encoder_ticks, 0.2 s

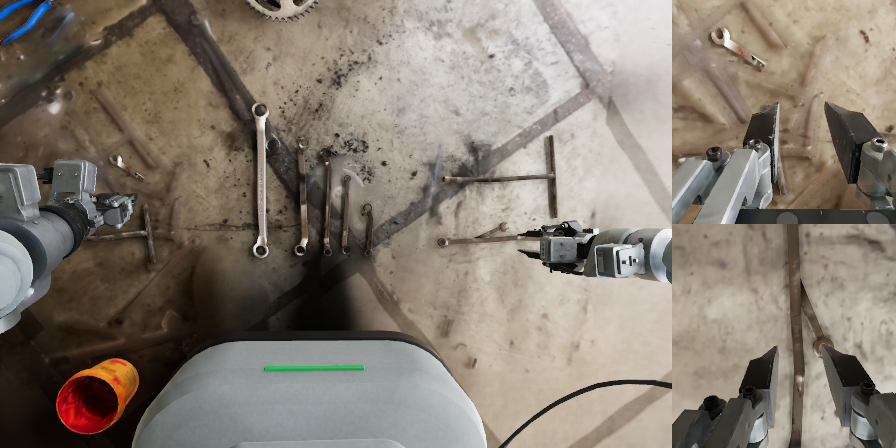R joints -35 15 -53 83 4 8 -35, 234 -418 85, -1 28 -96, 100 8 1, 30. L joints 56 -19 23 -112 -97 26 -41, 312 324 153, 28 0 -96, 0 -100 0, 30. Camera 297 3 789, -4 -6 -100, 1 -100 6
1648,2217,1449,2997,2095,2144,1653,30,2684,1835,2314,775,944,2348,1580,30

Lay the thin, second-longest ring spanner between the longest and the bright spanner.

1637,2261,1441,2923,2088,2171,1668,30,2684,1835,2314,775,944,2348,1580,30
